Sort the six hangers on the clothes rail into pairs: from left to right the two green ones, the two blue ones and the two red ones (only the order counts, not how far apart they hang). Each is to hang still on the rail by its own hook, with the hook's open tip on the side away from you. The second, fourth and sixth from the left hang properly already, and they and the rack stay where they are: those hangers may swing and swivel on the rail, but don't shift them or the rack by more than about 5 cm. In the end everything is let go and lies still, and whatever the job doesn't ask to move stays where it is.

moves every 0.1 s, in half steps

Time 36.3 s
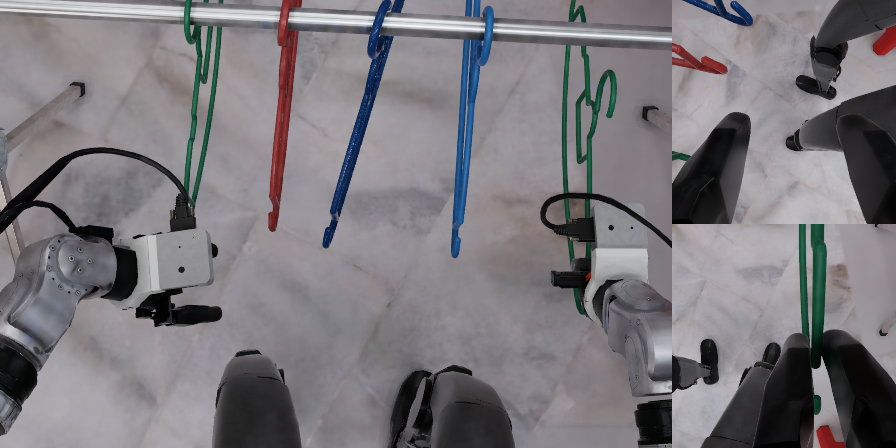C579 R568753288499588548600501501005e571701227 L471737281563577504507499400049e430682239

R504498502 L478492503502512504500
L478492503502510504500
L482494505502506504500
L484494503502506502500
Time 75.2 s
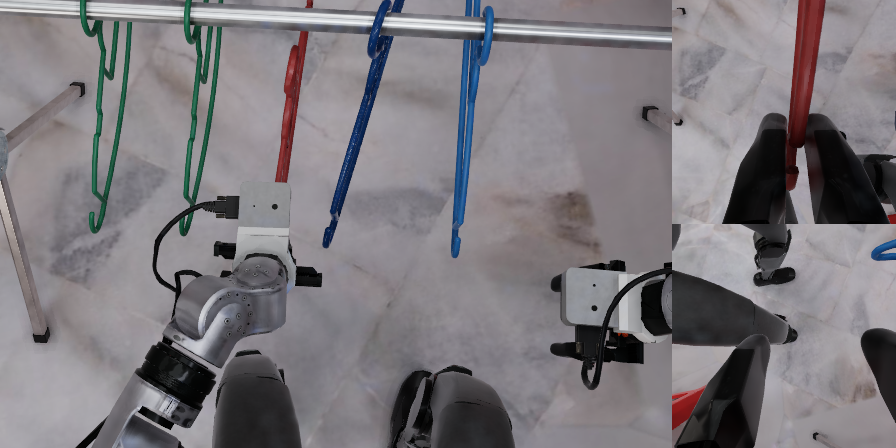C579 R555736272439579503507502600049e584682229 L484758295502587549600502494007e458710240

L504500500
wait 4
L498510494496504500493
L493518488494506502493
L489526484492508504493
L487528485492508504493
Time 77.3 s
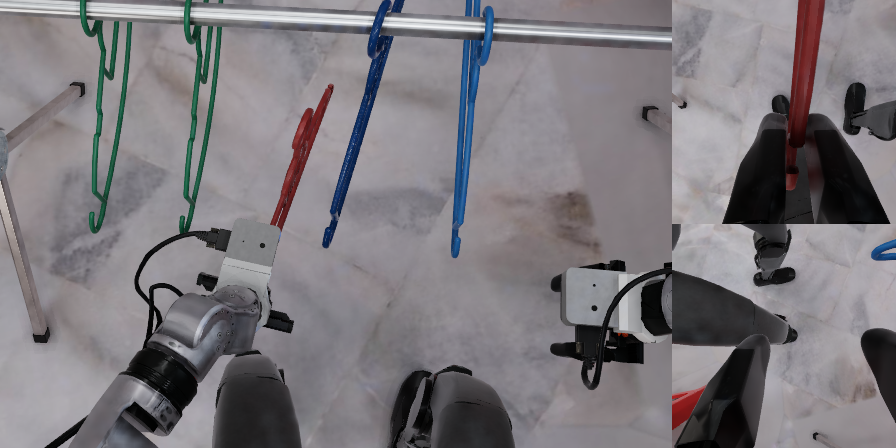C579 R555736272439579503507502600049e584682229 L477774284505594533597503475007e454708240

L483518489496506504493
L483520485494508504493
L481524481492512506493
L479524481494512506493
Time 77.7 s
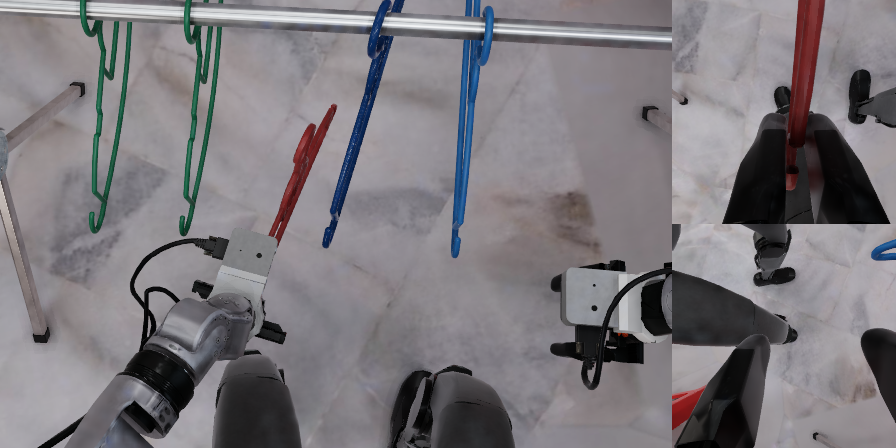C579 R555736272439579503507502600049e584682229 L475777281506596529595504470007e454708240

L479526481494512506493
L479526481494510504493
L481522483492508504493
L483520483494512504493
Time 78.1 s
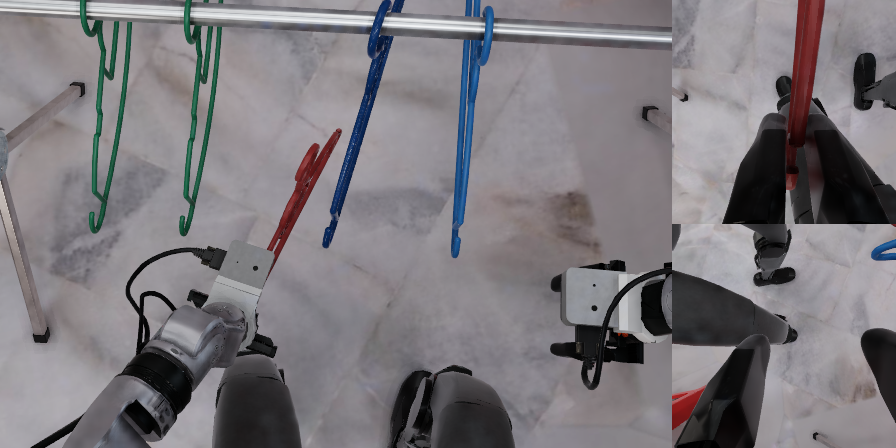C579 R555736272439579503507502600049e584682229 L473781278506597525593503464007e454708240

L483520481494514504493
L481524477492516504493
L481524477492518504493
L481522477492516506493
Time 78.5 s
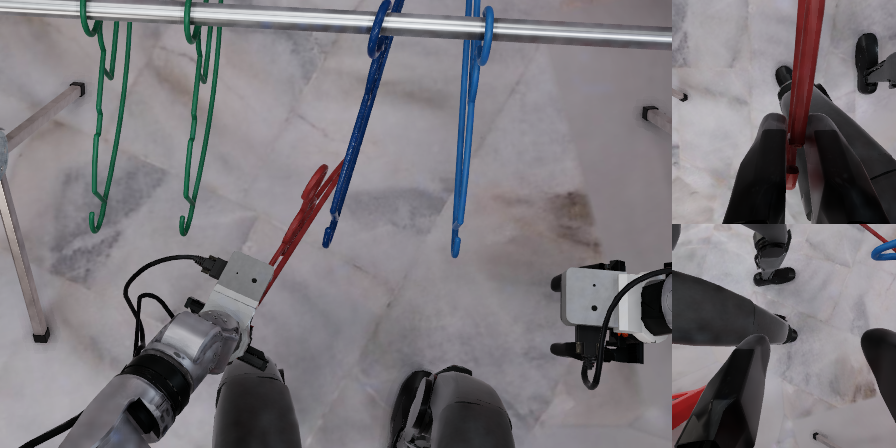C579 R555736272439579503507502600049e584682229 L472785274508598520589502455007e454707241

L487520475494522504493
L491520472494526502493
L495516474494528500493
L499510476496534498493
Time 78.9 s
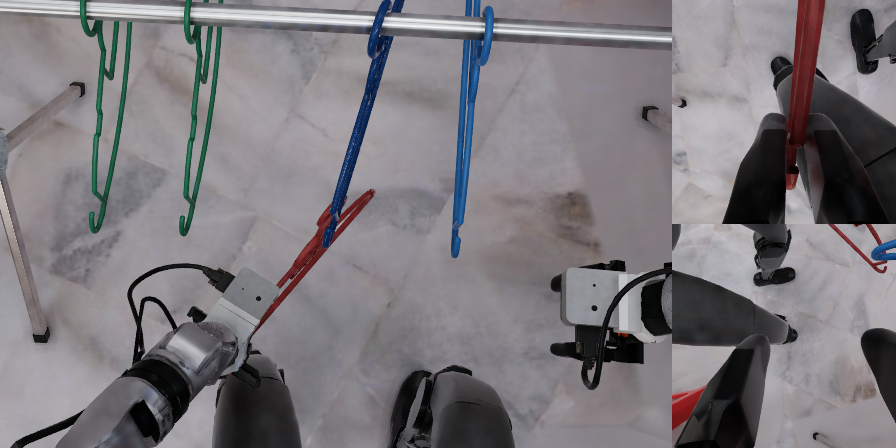C579 R555736272439579503507502600049e584682229 L472787270511598515582500443007e453707241

L501504478498538496493
L505494484502542492493
L512486489501544488493
L510476498503542486493
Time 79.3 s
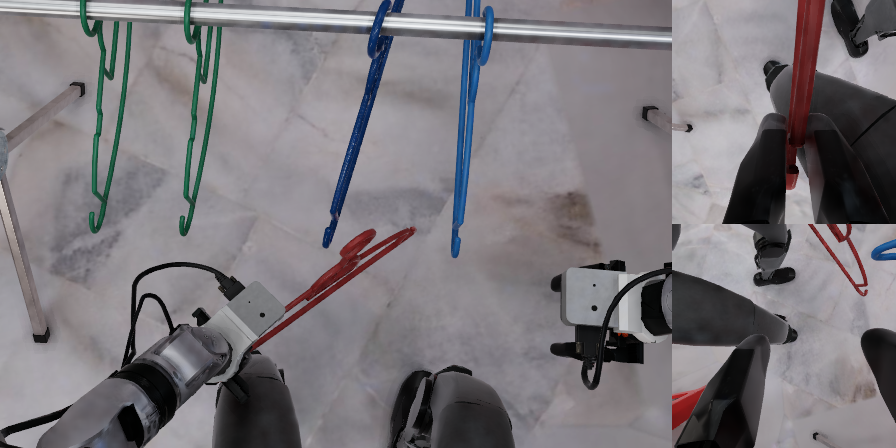C579 R555736272439579503507502600049e584682229 L473786268520597512566495425007e450705241

L508472500505538486493
L504476502506528490493
L506474504504524490493
L502472506504522490493
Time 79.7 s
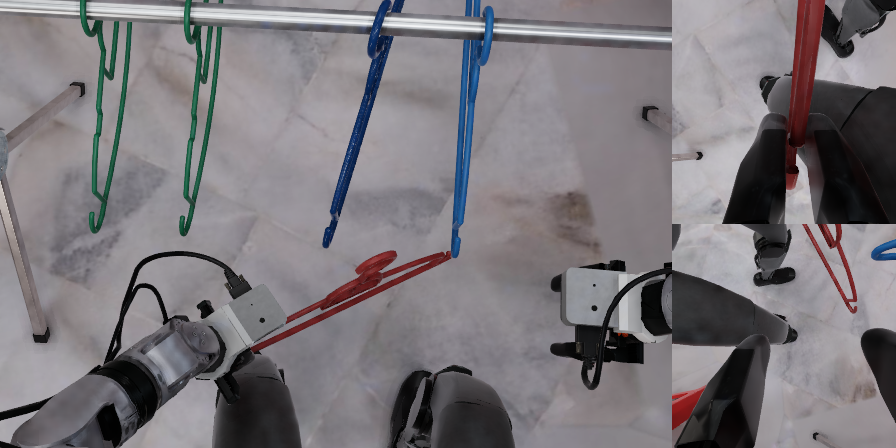C579 R555736272439579503507502600049e584682229 L474781268530595510552493415007e446702242

L496468508505522488493
L498476506504518490493
L500474508504516492493
L500472508504516492493
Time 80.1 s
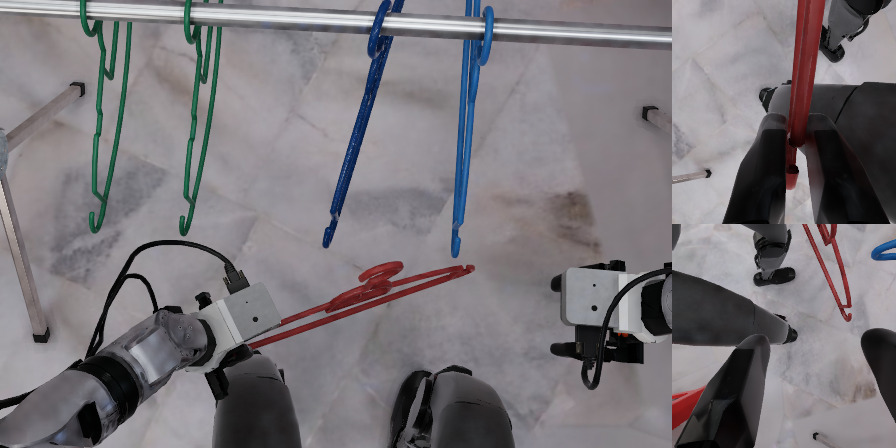C579 R555736272439579503507502600049e584682229 L474777269537593508542491410007e442699242

L496468510506518492493
L496466510506520490493
L496476508504514494493
L496476508504512494493
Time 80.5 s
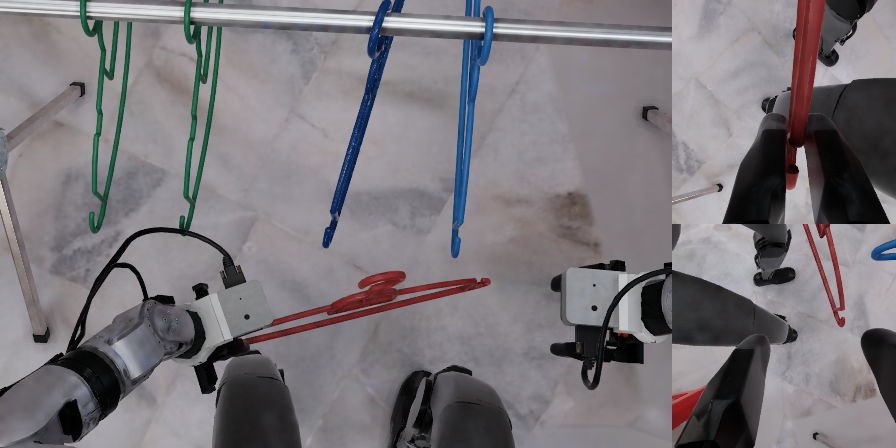C579 R555736272439579503507502600049e584682229 L475772270543590506532491406007e439696243

L498474508504512494493
L495468512506514492493
L497466512506514492493
L497468512506514492493
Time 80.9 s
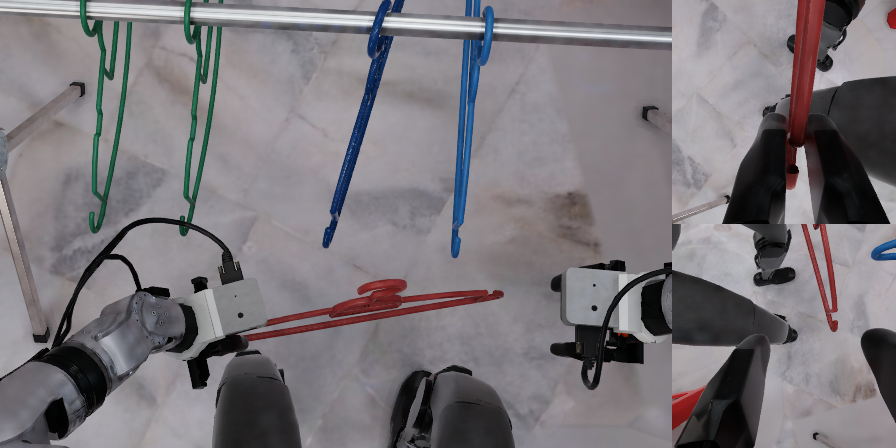C579 R555736272439579503507502600049e584682229 L475767271548588503524491403007e437693243

L497466512506512494493
L497466514508512492493
L495464516508512492493
L497462516508512492493
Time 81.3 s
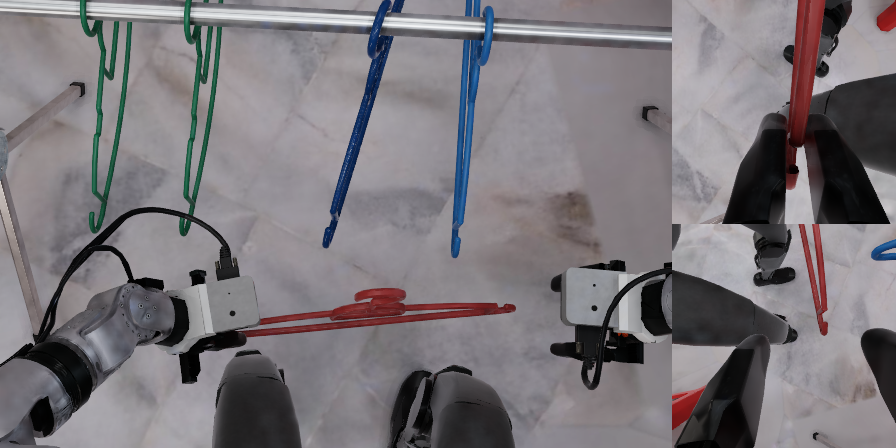C579 R555736272439579503507502600049e584682229 L475762272552585501515492401007e435690243

L497462516508512494493
L497468516506510494493
L497468516506510494493
L495466518506510494493
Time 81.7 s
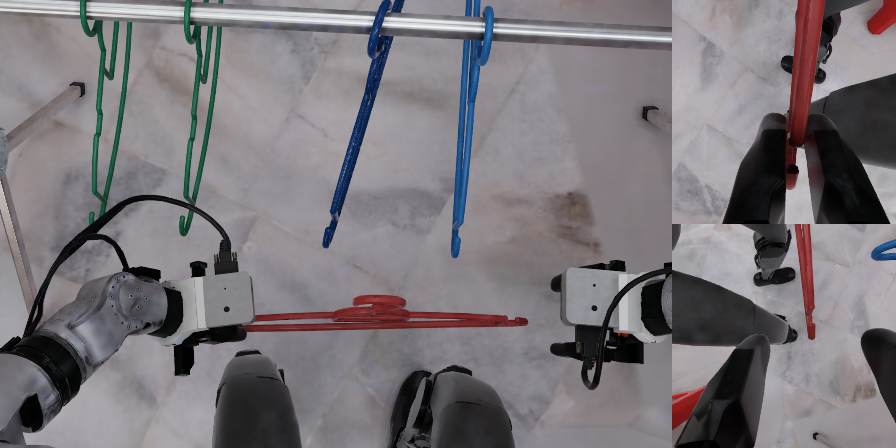C579 R555736272439579503507502600049e584682229 L475757273556583499507493400007e434688244

L493464518508508496493
L497462518508510494493
L497462518508510494493
L497460520508510494493
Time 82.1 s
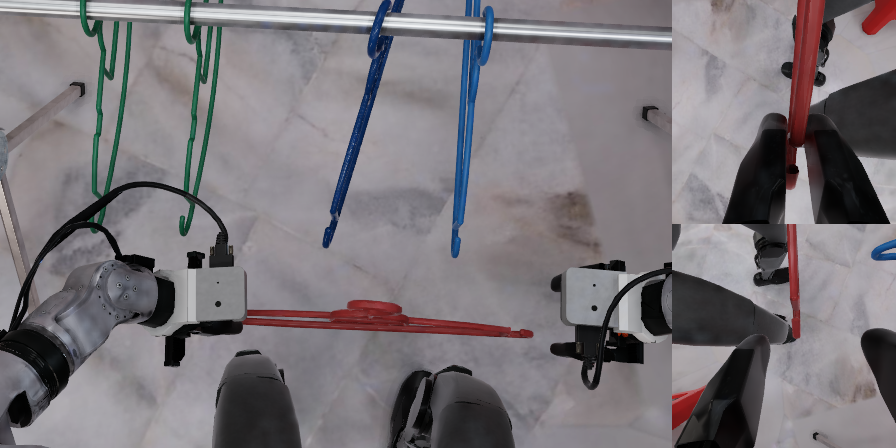C579 R555736272439579503507502600049e584682229 L475751274559581497500496400007e433685244

L495470516506506496493
L495482514506500496493
L497490512
L495492512
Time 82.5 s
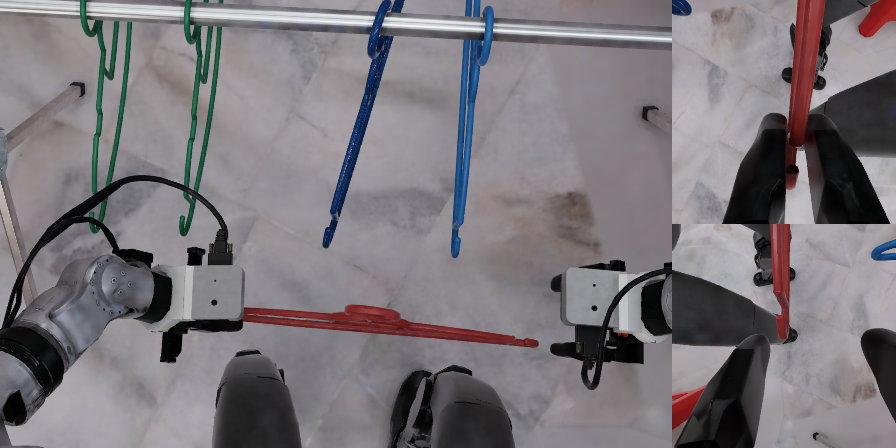C579 R555736272439579503507502600049e584682229 L476749275561579496496497400007e432684244

L493494512
L493496512
L493496512
L493496512
L493496512
L493496512
L495496512
L495496512
L495496512
L494496510
L494496510
R477514487502502500500 L494496510
R459524478 L493496512
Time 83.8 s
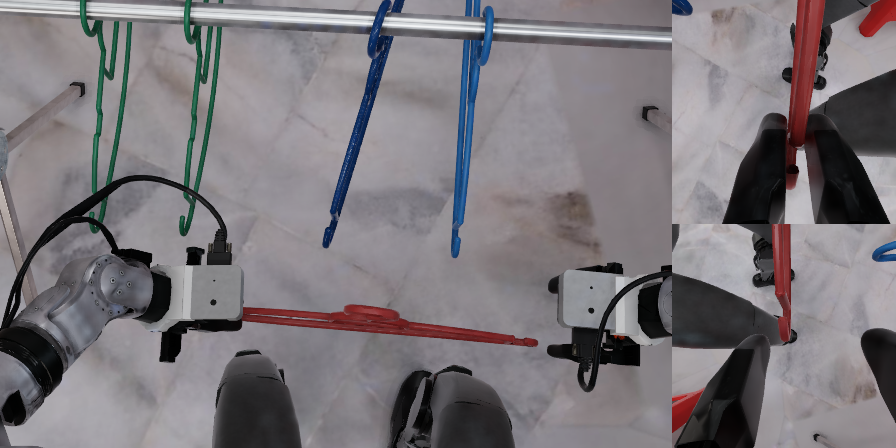C579 R553737271439579504508501600049e584682228 L475748275561579496496498400007e432684244

R451528474502502498500 L493496512
R455524480502502498500 L494496508
R469518485 L494498508
R476520491 L494498506
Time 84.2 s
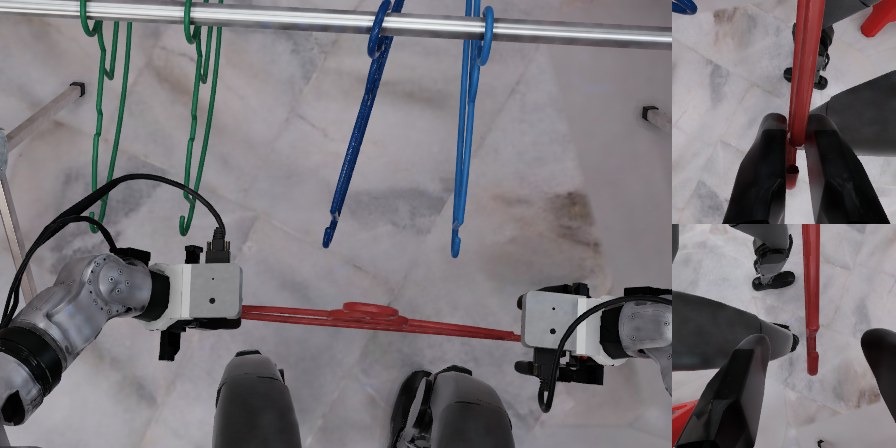C579 R547740268440580506510500599049e584684226 L475748275561579497497498400007e432684244

R482520497 L494498508
R482522497 L496498506
R488520499 L496498508
R490518498 L496496508
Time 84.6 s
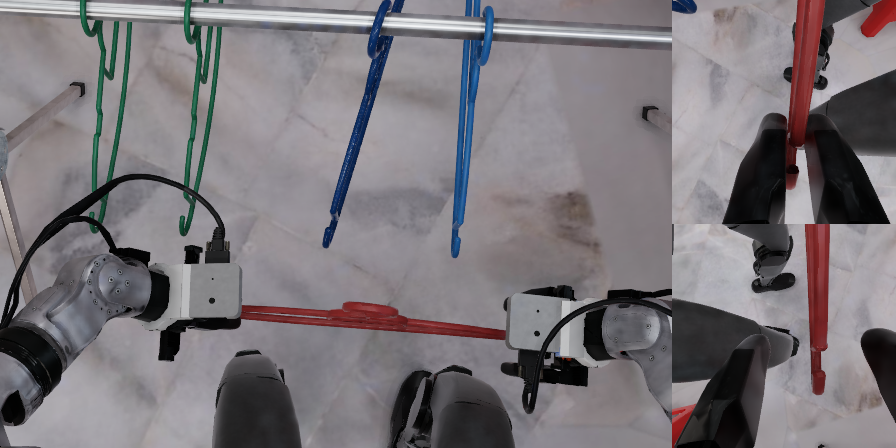C579 R544744268440580506510500600049e583687226 L475748275561579497497498400007e432684244

R490516498 L496498506
R490514498 L496498508
R490514498 L494496508
R492512498 L494496508
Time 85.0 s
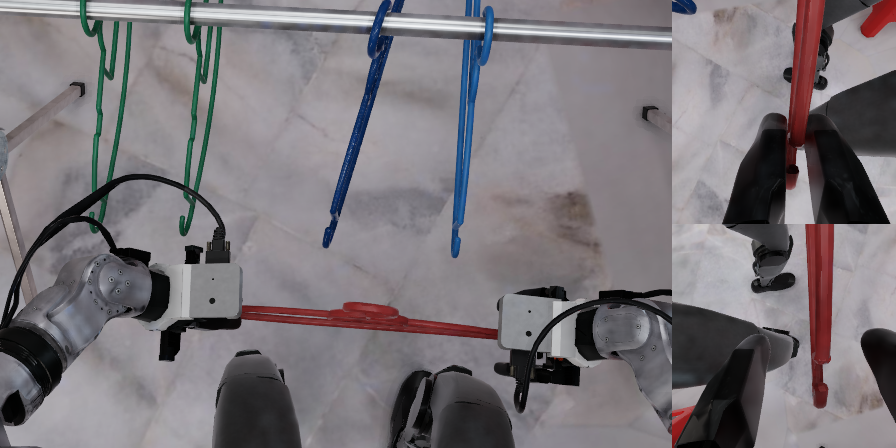C579 R543746268440580506510500599049e582688227 L475748275561579497497498400007e432684244

R494508498500500500460 L496496508
R496504498500500500460 L496498508
R496502498500500500464 L496498508
R496502496500498500483 L494498508
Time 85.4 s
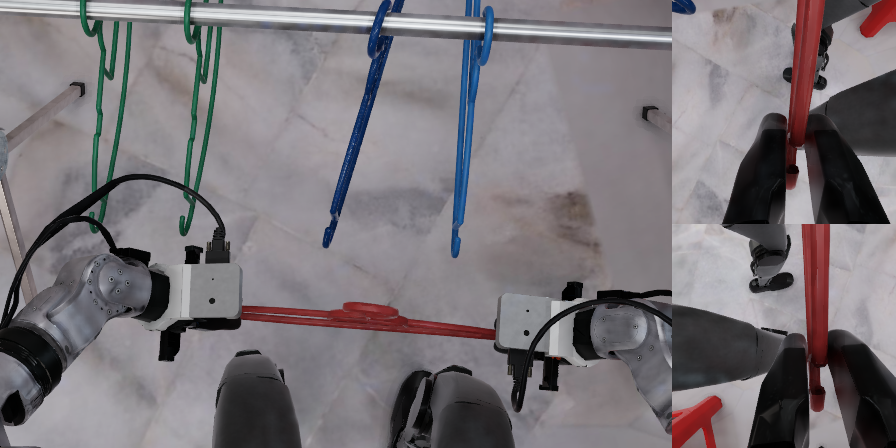C579 R543746268440580507511500599008e581689227 L475748275561579496497498400007e432684244

R496502496500498500493 L494498508
R496502496500498500493 L494498508
R496502496498498500493 L496498508
R496502496 L496498508
R496502496 L496498508
R496502496 L494498508
R496502496 L496498508
R496502496 L496498508
R496502496 L496498508
R496502496 L496498508
R496502496 L496498508
R498502496 L496498506
R498502496 L496498506
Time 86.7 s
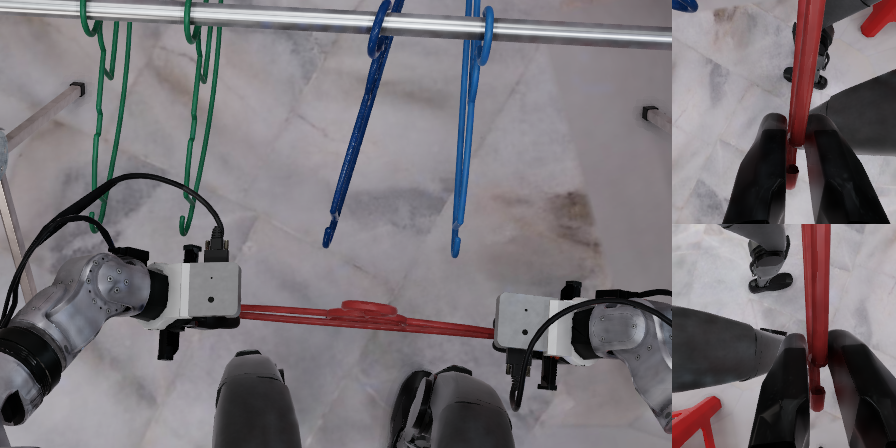C579 R542746268440580507511499599008e581689227 L475748275561579497498498400007e432684244

L498498504
L498498506
L498498504
L498498504
L498498504
L498498506
L500498506
L500498504
L500498504
L500498506500500500528
L500498506500500500528
R500498504 L498500500500500502522
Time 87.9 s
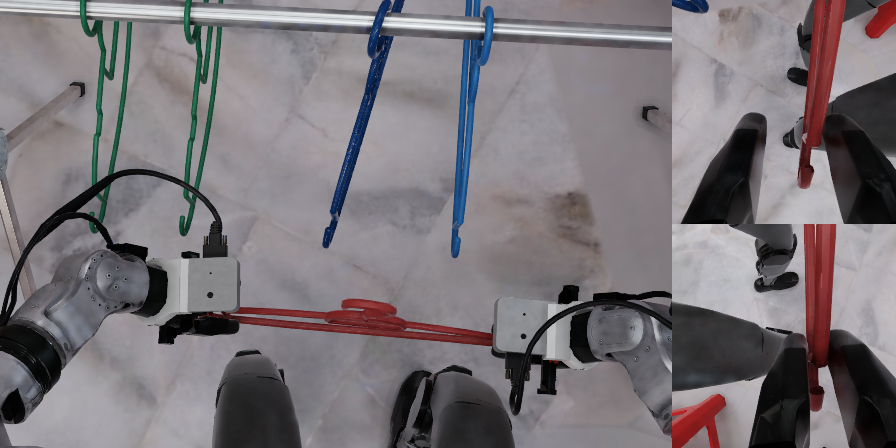C579 R542747267440580504509501600007e581689227 L475748277561579498499499400032e432684244

R500498508 L500500496498502502505
R500498508 L500500494
R500498506 L500502494
R500498506 L500502494
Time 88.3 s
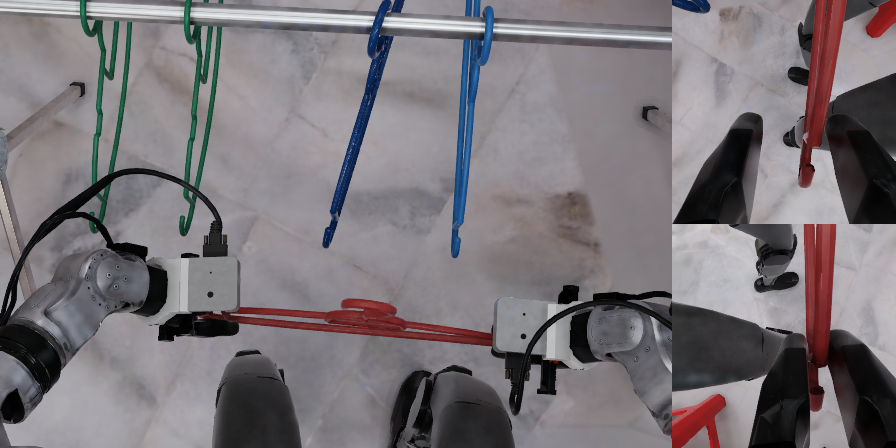C579 R542747267440580504509501600007e581689227 L475748277561580498499499400035e432683244

R500498506 L492494494498502500514
R500498506 L484484495498502500514
R500498506 L480476495498502500509
R500498506 L482474495
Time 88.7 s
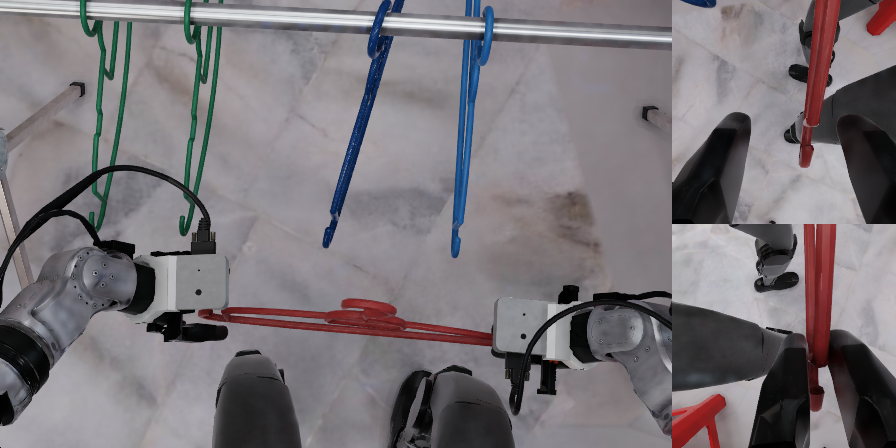C579 R542747267440580504509501600007e581689227 L472745277560580499499499400048e431681243

R500498506 L484474495
R500498506 L488478495
R510504502502506498494 L490480496
R518510497500512496494 L488482497
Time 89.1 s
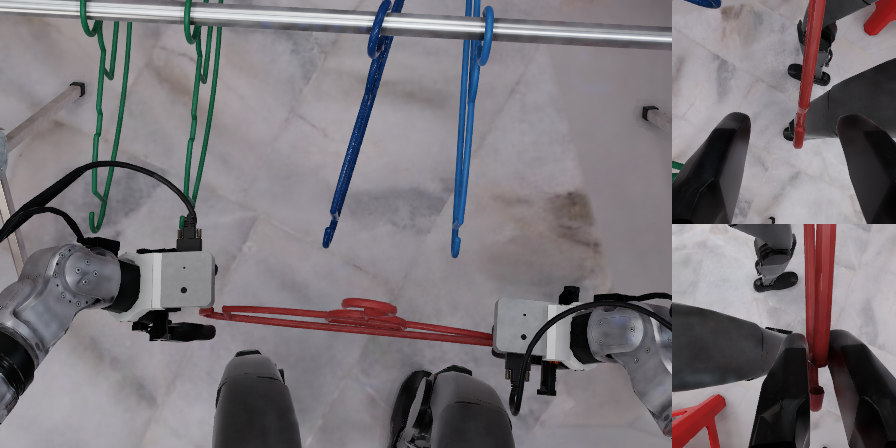C579 R543747266441580505511502599007e581689226 L469741277560580498499499400049e430678242

R526516493498514494494 L486482497
R528516493498516494494 L486480497
R530516493498516494494 L486480497
R528514493498514496494 L488482497
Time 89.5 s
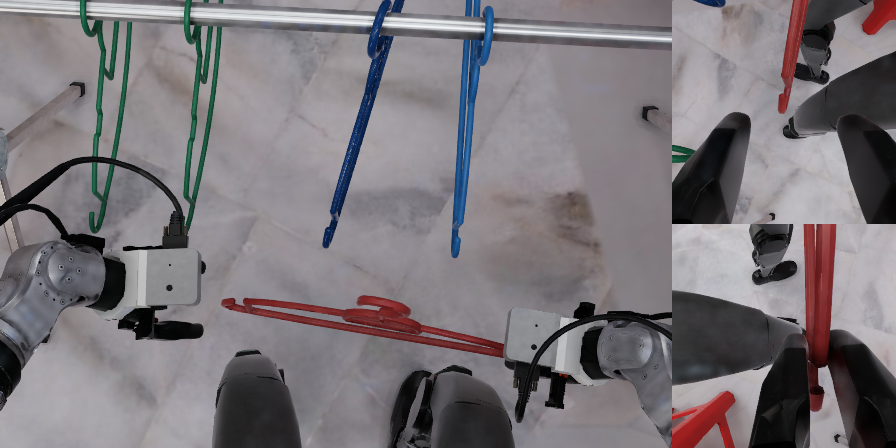C579 R547750264444582508519503598007e582688224 L467738277560580498499499400049e429675241

R526514495498516496494 L488482497
R526514493498516496494 L486480497
R528514491498516494494 L484480497
R530516491498518494494 L484480499
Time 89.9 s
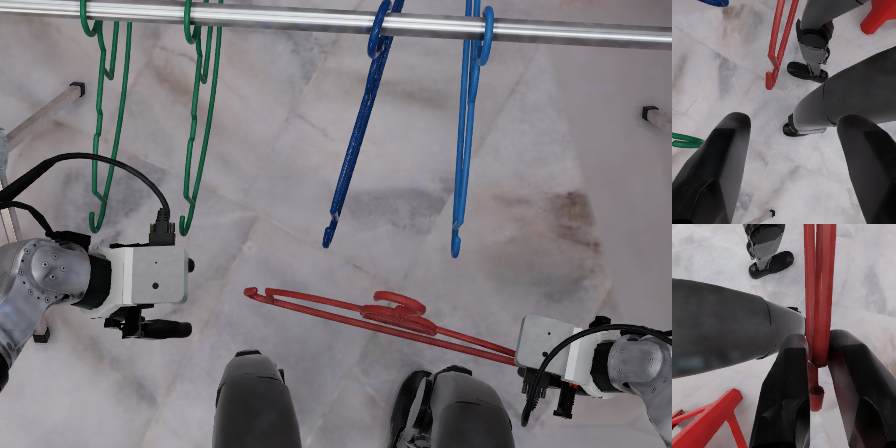C579 R551753262447584511527504596007e582688222 L464735277560580498499499400049e428673240

R530516489498518494494 L486480499
R524512493498514496494 L486484499
R524512493498514494494 L490490498
R528514491498516494494 L496496498
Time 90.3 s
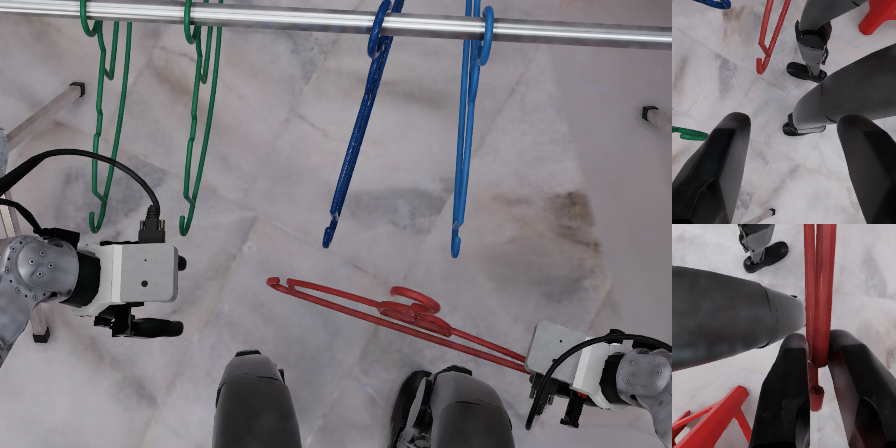C579 R554756260450586514534505594007e582688219 L463732277561579498498499400049e428672240

R529516485498518494494 L496498498
R531516487498518494494 L496500498
R532514489498518494494 L496500498
R522508493498514496494 L496500498
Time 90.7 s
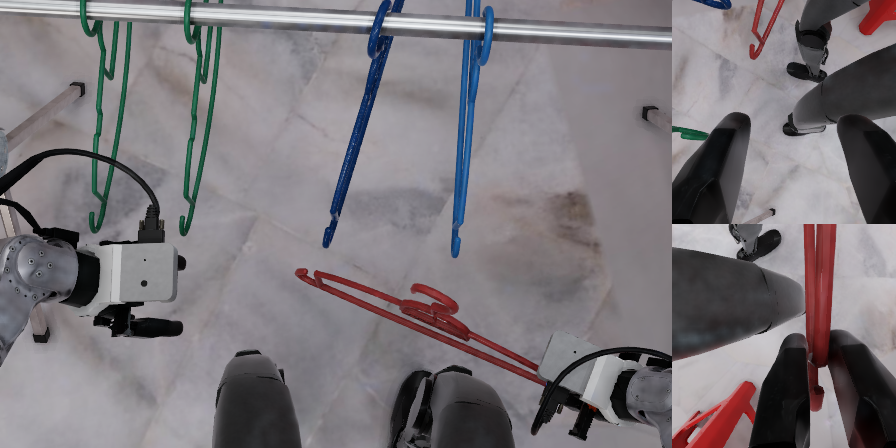C579 R559759257455588517543505590007e582688217 L463732277561579498498499400049e428671240

R522510491498514494494 L496500498
R526512489498516494494 L496500498
R531514487496520492494 L496500498
R533516487496522494494
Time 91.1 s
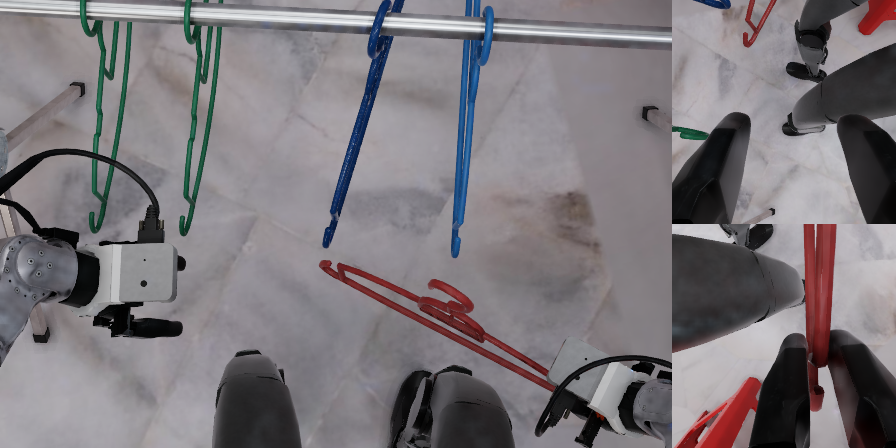C579 R562761255459589519551505586007e582687215 L463732277561579498498498400049e428671240

R528512489498518494494
R528512489498520494494
R528512489498522494494
R534516489498526492494
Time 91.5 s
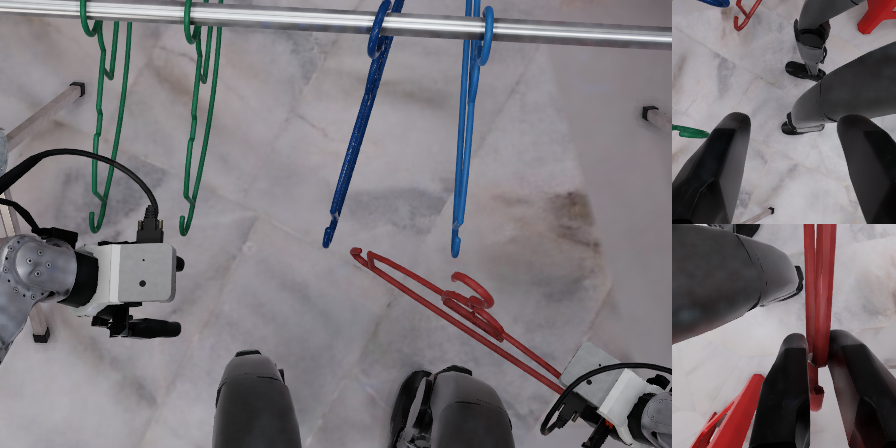C579 R566763253465591522561504579007e581688214 L462732277560580497498498400049e428671240

R530514489498522494494
R532512497498530494494
R534510505500538494494
R526506505500530494494
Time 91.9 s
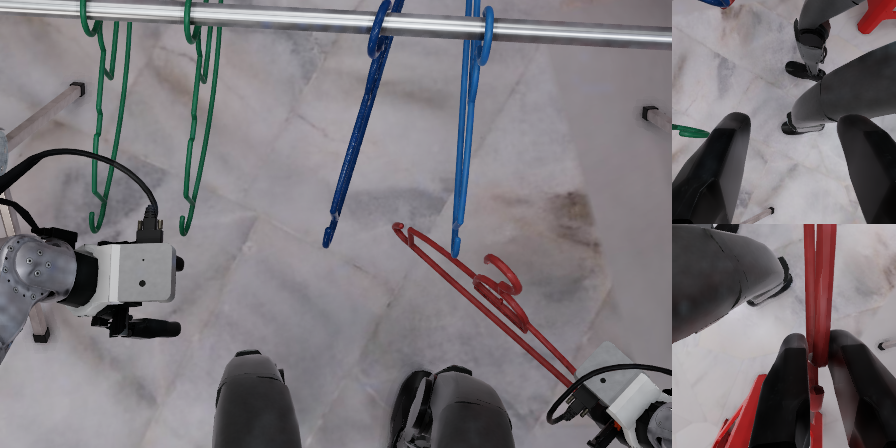C579 R571765253472592527573502568007e581688212 L462732277560580497498498400049e428671240

R519500513502526496494
R511496522502526498494
R507494530504530500494
R507494520502522500494
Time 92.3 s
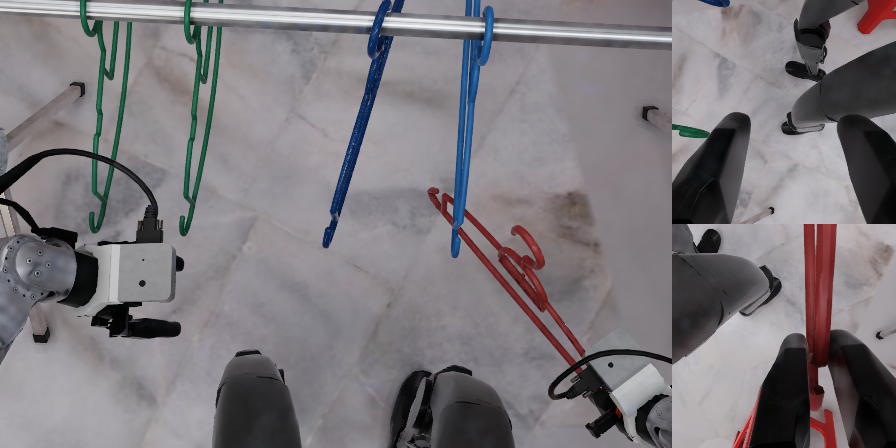C579 R572764256477592532582501557007e580689212 L462732277560580497498498400049e428671240

R503492522504518500494
R501490524504516500494
R499488530506520502494
R499486532506520502494
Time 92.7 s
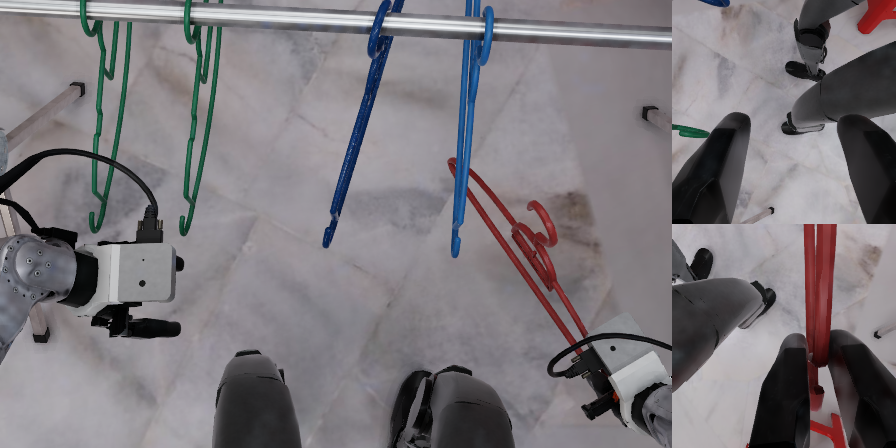C579 R572763261480591537588499548007e579690212 L462732277560580497498498400049e428671240

R499488528506518502494
R499486526504516500494
R499486528504516500494
R497482530506518502494
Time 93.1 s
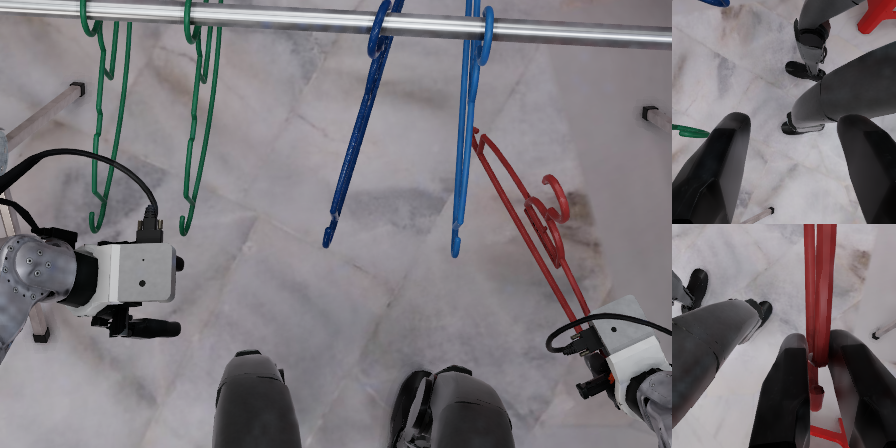C579 R571761266484590541592499540007e579692213 L462732277560580497498498400049e428671240

R497482530506518502494
R497482532506518502494
R499486524504512500494
R497486522504512500494
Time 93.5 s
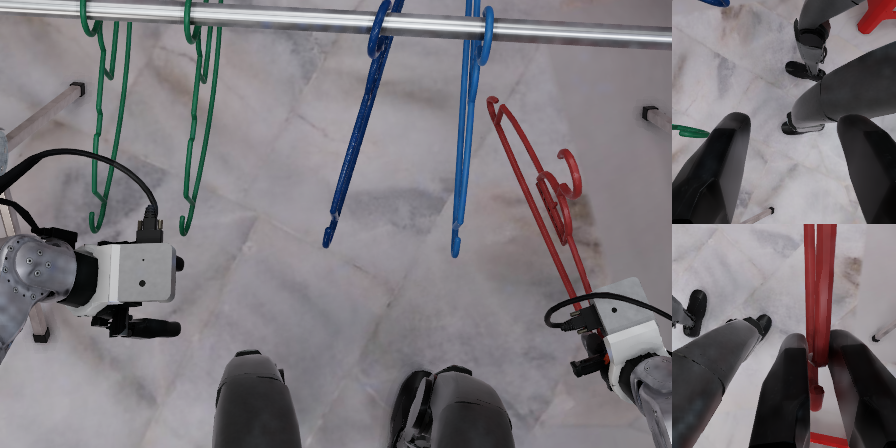C579 R571758270487588545595498531007e578693214 L462732277560580497498498400049e428671240

R497482524506514500494
R495478530506516502494
R497478532506516502494
R497478532506516502494
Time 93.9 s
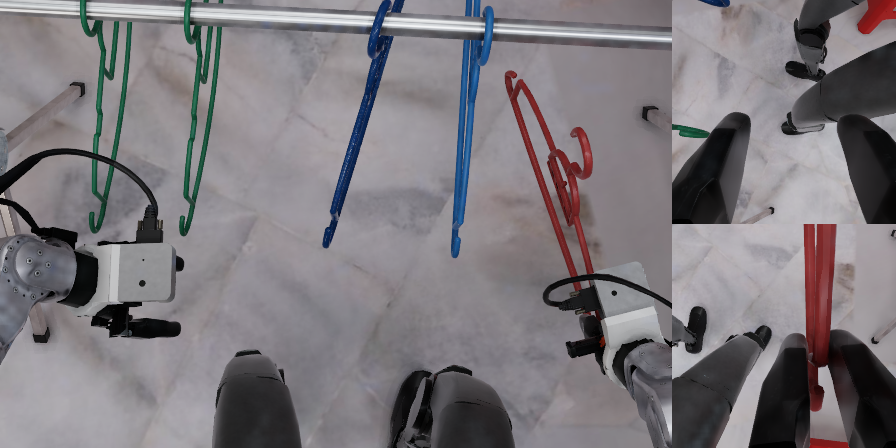C579 R570755275490587549597498523007e577694216 L462732277560580497498498400049e428671240

R497482526506514502494
R497480524506512502494
R497478526506512502494
R495474530506514502494
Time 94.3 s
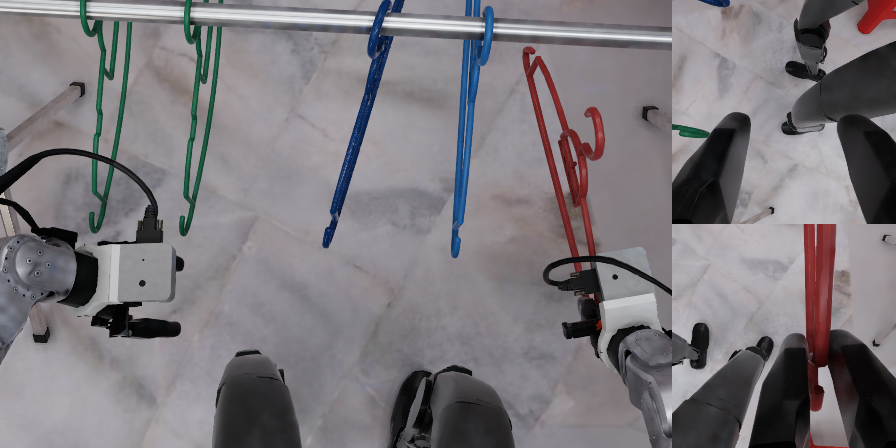C579 R569753279493585552599499516007e576696217 L462732277560580497498498400049e428671240

R495474530506514500494
R497476526506514500494
R497478522506512500494
R499482520506510502494
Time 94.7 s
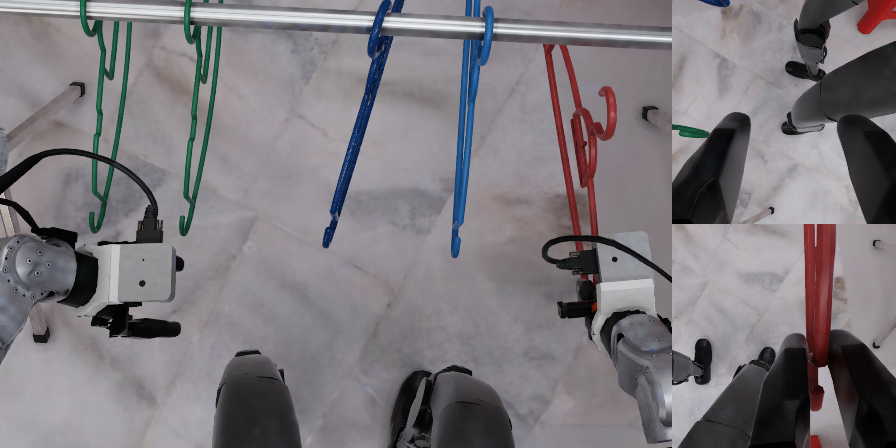C579 R568749283497584554600499508007e574698219 L462732277560580497498498400049e428671240

R499482520504508502494
R499482518504508500494
R499482516504508500494
R497484514504508502494
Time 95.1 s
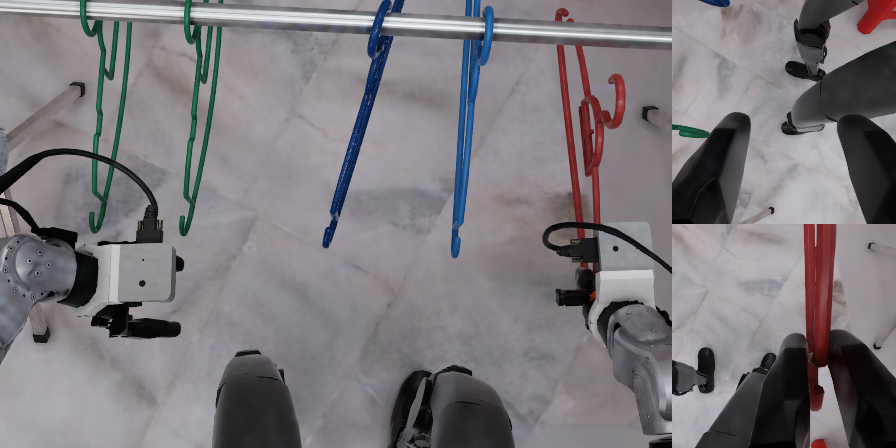C579 R567747285499583556600499503007e573699220 L462732277560580497498498400049e428671240

R499484516504506502494
R499484516504506500494
R499486514504506500494
R497486512504504500494
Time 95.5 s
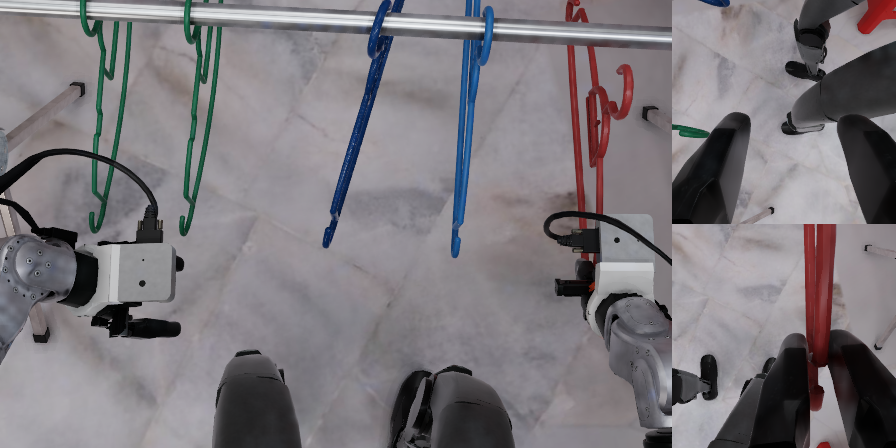C579 R567746287501582557600499500007e572700222 L462732277560580497498498400049e428671240

R499486512504504500494
R499486512
R497488512504504502494
R497488512504504502494
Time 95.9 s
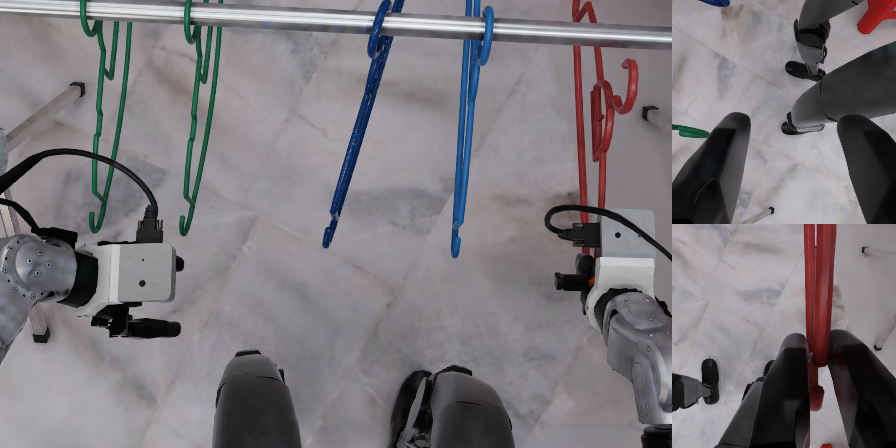C579 R567745288502582557600500497007e572701222 L462732277560580497498498400049e428671240

R497486512504504502494
R499486512504504500494
R497486512
R497486512504504500494
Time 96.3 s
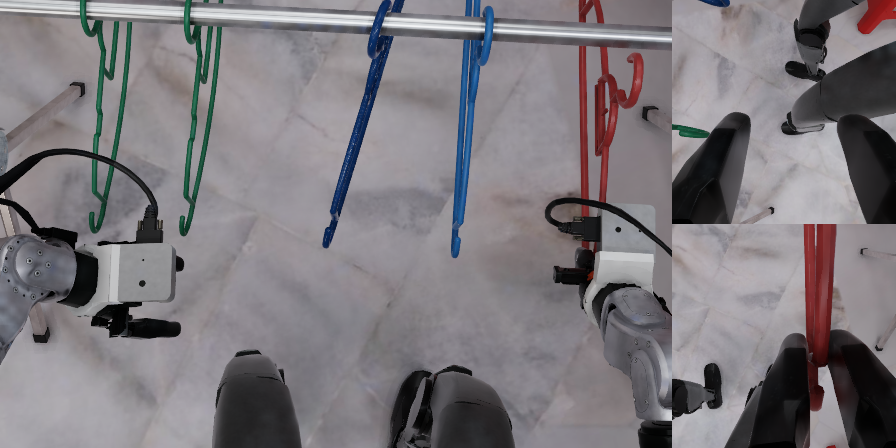C579 R567743289503581558600500495007e571701223 L462732277560580497498498400049e428671240

R497486512
R498490510
R498492508
R498494506e492506500
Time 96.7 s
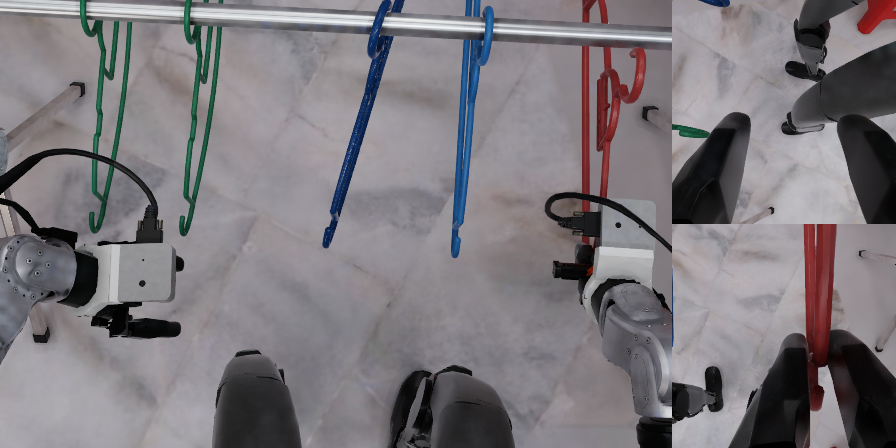C579 R566743290504581558600500494007e570702224 L462732277560580497498498400049e428671240

R498494504
R502494504
R502492506
R502494506
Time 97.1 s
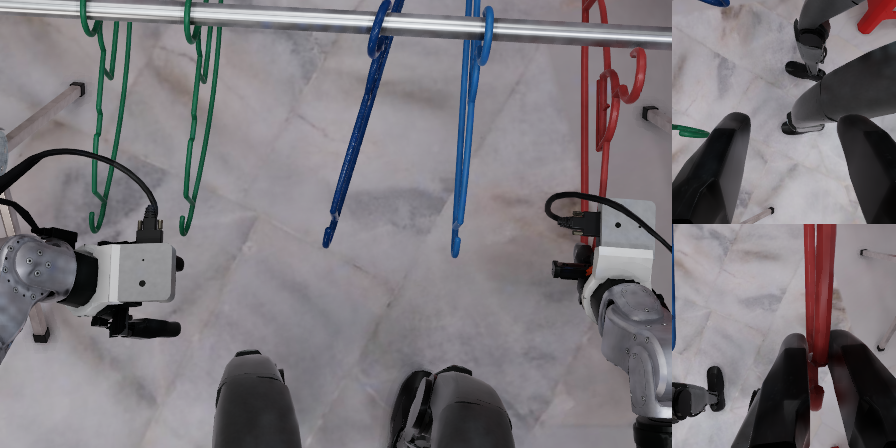C579 R566742290503581558600500493007e570702225 L462732277560580497498498400049e428671240

R500494504
R500494506
R500494506
R500496504
R502496504
R502496504
R500494504
R502496504
R501490514
R499484522
R500494536
R502506544
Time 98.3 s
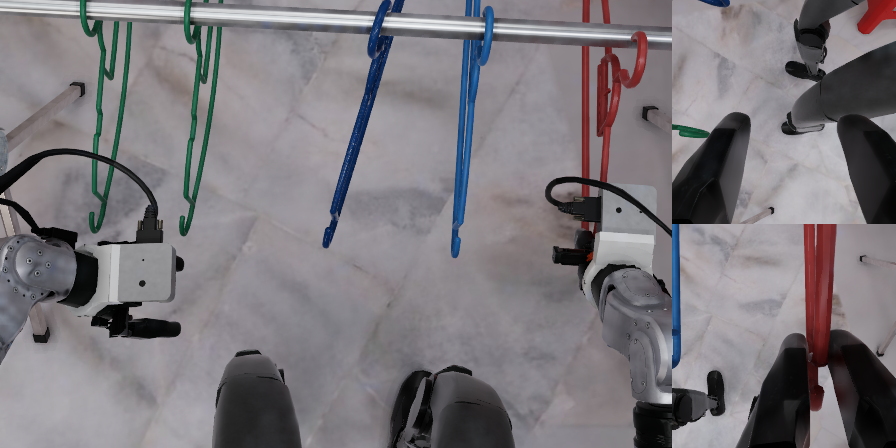C579 R566741295504581559600500494007e569702228 L462732277560580497498498400049e428671240

R502522546
R502532544
R503542530
R501550520
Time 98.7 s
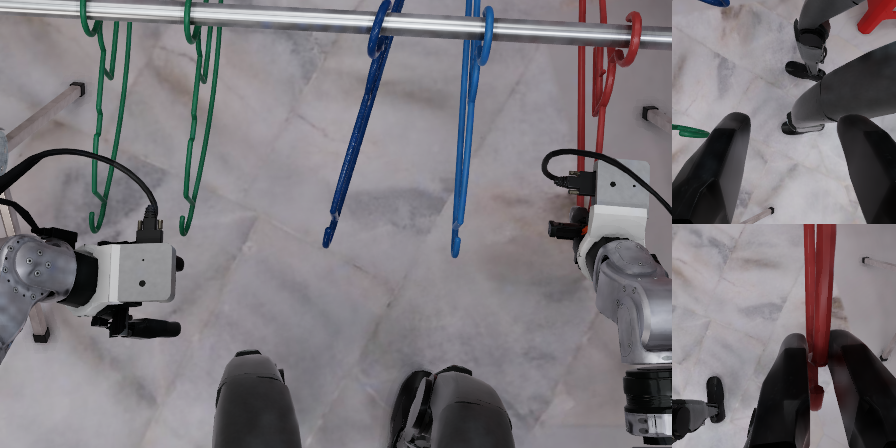C579 R567747301504581558600501493007e568702234 L462732277560580497498498400049e428671240

R500532510502500498526
R498512510504500498526
R498500506502498498519
R498498504
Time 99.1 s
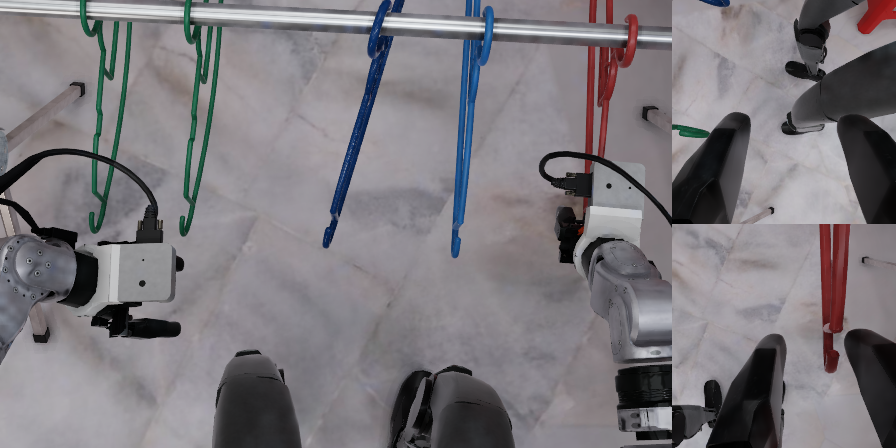C579 R567750301504581559600501492031e567702234 L462732277560580497498498400049e428671240

R498498504
R498496504
R500496504
R497472486502498498519
